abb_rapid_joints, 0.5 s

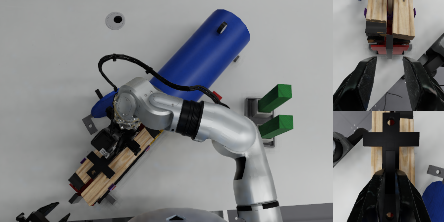R joints -91 -10 68 22 31 28 80, 198 122 177, -41 37 -83, 70 72 -2, 10. L joints 72 32 57 -37 -31 9 -73, 68 246 142, 53 -49 -69, -68 -74 0, 32. Camera 123 12 839, 23 -1 -97, -4 -100 0
T_ROB_R: MoveAbsJ [-91.4,-10.0,67.6,22.2,31.4,27.7,80.0], vmax, fine, tool0;
T_ROB_R: g_MoveTo 9.9;
T_ROB_L: MoveAbsJ [72.3,32.4,56.6,-36.7,-31.4,9.2,-73.5], vmax, fine, tool0;
T_ROB_L: g_MoveTo 31.6;

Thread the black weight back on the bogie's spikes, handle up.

T_ROB_R: MoveAbsJ [-93.8,-7.9,71.5,25.3,33.8,25.0,78.2], vmax, fine, tool0;
T_ROB_R: g_MoveTo 0.0;
T_ROB_L: g_MoveTo 31.7;
